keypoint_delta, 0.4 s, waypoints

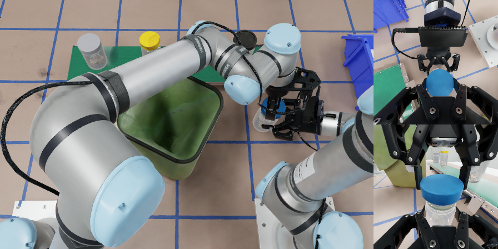R 288 868 386, -84 45 30, 34 0 94, 71. L 291 795 384, 22 97 -9, -33 -1 -94, 72. Camera 926, 2 93 38, 100 -3 0

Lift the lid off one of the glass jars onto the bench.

R500500500514500538487500462 L500493500515500539488498463
